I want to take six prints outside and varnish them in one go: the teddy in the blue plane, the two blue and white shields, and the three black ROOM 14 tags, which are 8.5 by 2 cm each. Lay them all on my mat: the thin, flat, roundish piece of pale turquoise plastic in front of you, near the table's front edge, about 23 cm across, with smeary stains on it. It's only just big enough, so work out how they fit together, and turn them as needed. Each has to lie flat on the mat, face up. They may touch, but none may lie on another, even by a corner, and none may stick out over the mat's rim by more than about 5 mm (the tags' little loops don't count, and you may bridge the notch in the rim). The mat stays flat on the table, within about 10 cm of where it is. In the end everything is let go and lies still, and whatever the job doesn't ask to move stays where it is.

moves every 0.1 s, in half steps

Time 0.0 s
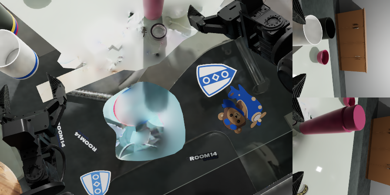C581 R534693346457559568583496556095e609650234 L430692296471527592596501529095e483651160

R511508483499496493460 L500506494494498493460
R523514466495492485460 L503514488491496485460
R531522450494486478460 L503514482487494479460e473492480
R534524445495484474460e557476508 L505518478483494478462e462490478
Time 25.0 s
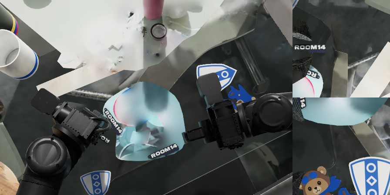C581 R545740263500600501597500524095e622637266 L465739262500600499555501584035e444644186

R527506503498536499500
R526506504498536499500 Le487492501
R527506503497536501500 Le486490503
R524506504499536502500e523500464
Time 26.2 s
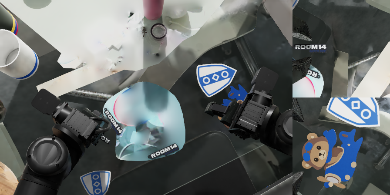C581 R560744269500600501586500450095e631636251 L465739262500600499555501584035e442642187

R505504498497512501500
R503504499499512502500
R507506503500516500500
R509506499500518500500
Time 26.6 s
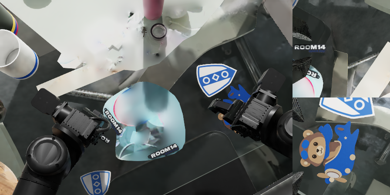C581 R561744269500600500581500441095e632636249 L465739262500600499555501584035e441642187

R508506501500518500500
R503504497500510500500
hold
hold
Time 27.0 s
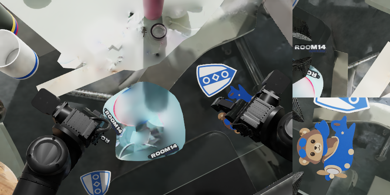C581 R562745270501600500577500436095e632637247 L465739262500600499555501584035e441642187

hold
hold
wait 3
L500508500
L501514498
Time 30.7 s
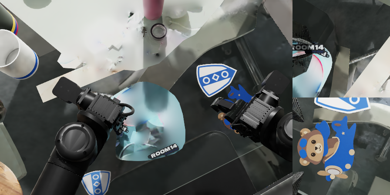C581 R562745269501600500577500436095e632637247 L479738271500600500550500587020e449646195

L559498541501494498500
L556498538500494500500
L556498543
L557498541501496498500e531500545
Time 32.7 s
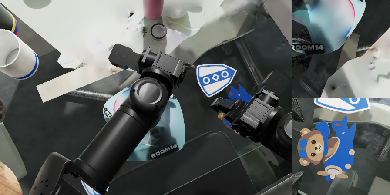C581 R562745269501600500577500436095e632637247 L510738293501600500540500592020e470644222

Le493494506
hold
L497498503
hold
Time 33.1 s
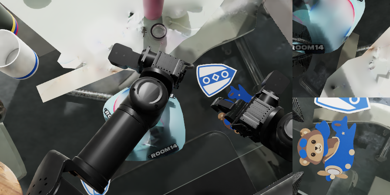C581 R562745269501600500577500436095e632637247 L510737293501600500540500592020e469643223

hold
hold
hold
hold
R499510502 L502508501
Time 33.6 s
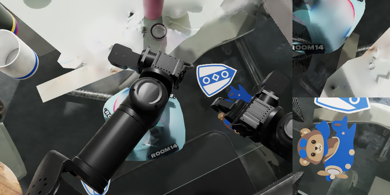C581 R562745269501600501577500436095e631637247 L510738293501600500539500592020e469644223

R499518502499502502500 L502514501
R499516502 L503516497
R499514502 L503514497
R497508501 L503510497e497492514
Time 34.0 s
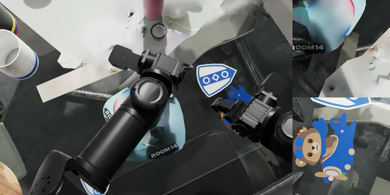C581 R562749269500600500576500435095e630638247 L511740293501600500539500592020e470643223

R497508501 L503510497e496490516
R497512503 L495510502
R499512502 L496512500
R497506501 L501508498
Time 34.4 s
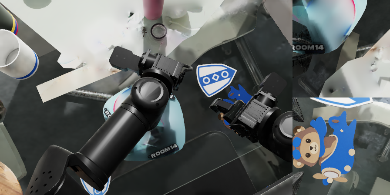C581 R562751269500600500576500435095e630638246 L510742293501600500539500592020e470642225

hold
hold
hold
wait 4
R497498501500500500494 L502500501499502502540
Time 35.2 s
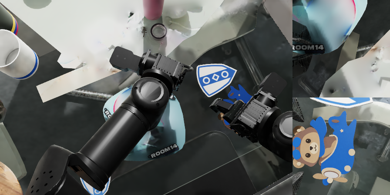C581 R562751269500600500576500435095e630638246 L511743293501600500540500592024e470642225

R496494500500500500494 L500500500499502502540
R496490500500500500494 L499498502500500500540
R496488500500500500489 L497498501500500500540
R499488502500500500489 L497488501500500500531
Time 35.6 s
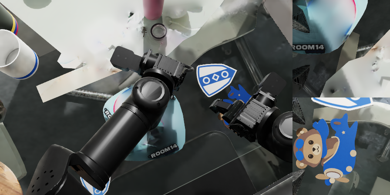C581 R561749269500600500576500435087e630638246 L511742293500600500540500592074e469642225

R501488503500500500489 L498478499500500500519
R503492503500500500489 L485478483502508501508e456492492
R503496503500500500489 L474482463502516501500e436490482
R504496502500500500494 L458492450501522503500
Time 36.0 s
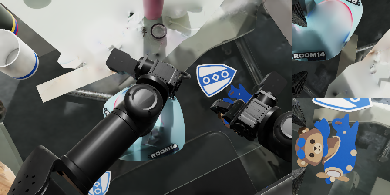C581 R561748269500600500576500435082e630638247 L507738288500600500547500588087e461641222

R502496501500500500494 L461498443500524500500
R504498502498500499494 L469500450500520500500
R502490501498500499504 L469502450500520500500
R500482504 L467502443500524500500
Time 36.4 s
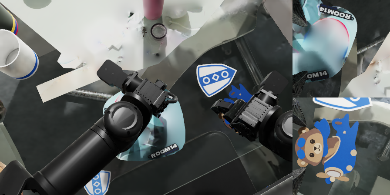C581 R562746269500600499576500435082e631638247 L500738277500600500560500580087e450640215

R498480504 L460504440499524502500
R486484498 L462502441500524500500
R470488494 L462502441500524500500
R456488491 L460504440500522500500
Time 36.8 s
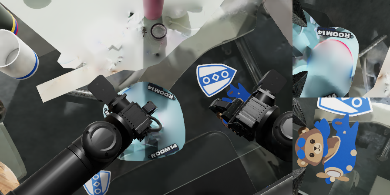C581 R559744269501600499576499435082e629639247 L492739264500600500573500568087e439636207

R444490490 L462504441500524500500
R433494490502502501500 L458506439499524502500
R429498488 L460506440500524500500
R425498487 L462506441500524500500
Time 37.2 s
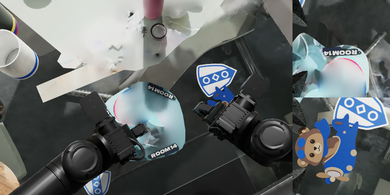C581 R547743267501600500575499434082e620644245 L484740252500600500584500554087e431631200

R423498488499502502500 L460506440500524500500
R418498488 L462506439500524500500
R419498486 L461508438499522502500
R420498489499502502500 L462510439497522501500
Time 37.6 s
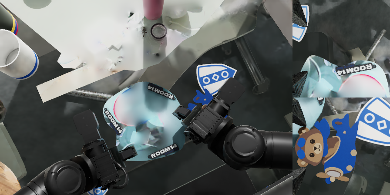C581 R533743265501600500575499433082e608649244 L476742240500600500592500538087e425626194

R418498488 L461510438498524499500
R418498488 L460508440500524500500
R419496486499502502500 L460510440499522502500
R427496489 L466510445498520499500
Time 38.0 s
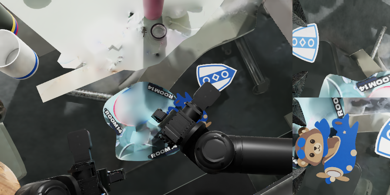C581 R518743262501600500574499432082e595652243 L468744228500600500598500522087e421621188

R449496492 L478506463498514499500e494490474
R459498494 L491500485e501500483
R462500493e463500517 L503500497
R460496492e463498522
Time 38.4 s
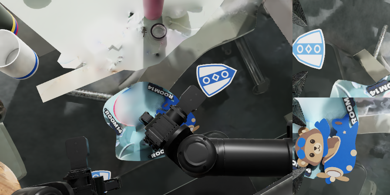C581 R510743260501600499573499432082e587653244 L466744225500600500598500518087e421620185

R467494502502500501500
R471496501
R476498496
R480498496e481496520
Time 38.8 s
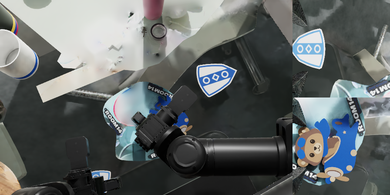C581 R506743260500600499573499431082e582653245 L466744225500600500598500518087e421620185

R482498497e483494525
R482498506
R483498504
R486498498
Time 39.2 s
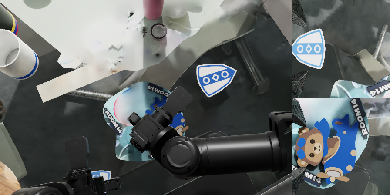C581 R503743260501600500573499432082e580652248 L466744225500600500598500518087e421620185

R492498499
hold
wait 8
R496506498 L501508498
R496510500500502500500 L499514497500498500500
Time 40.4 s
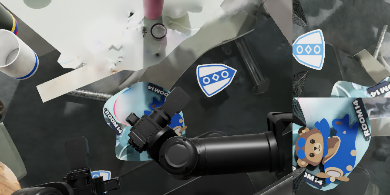C581 R502743260500600500573500432082e579652248 L466745225500600500598500518087e421621185

R496510500 L502516496
R496510500 L503514497
R498510499e492496518 L503514497
R500510500e495494524 L503516499
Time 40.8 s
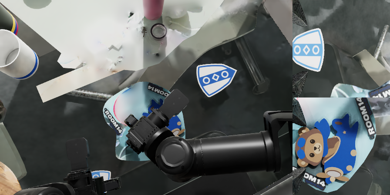C581 R501745258500600499572499431082e577652248 L466748224500600500598500519087e422622186

R502508510 L503514499
R505506509 L504506500
R505504504
R503502503
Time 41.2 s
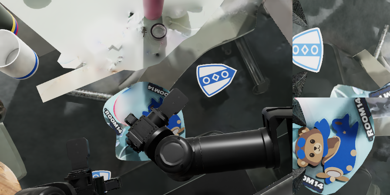C581 R501746260500600500572500431082e576651250 L466749225500600500598500519089e422622186

hold
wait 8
R500500500500502500514 L501498498500500500494
R500500500500502500513 L502496496500500500494
R499500497500500500511 L502492496500500500494
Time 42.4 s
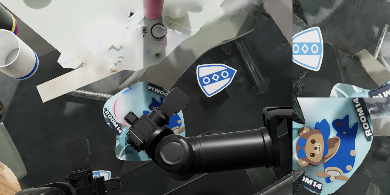C581 R501746260500600500572500431091e576651250 L466749225500600500598500519086e422622186

R499500497500500500506 L500492496500500500489
R499490497e502496520 L499492497500500500489
R501478498e505494526 L498492499500500500489
R514476523504502502500 L496494498499498502489
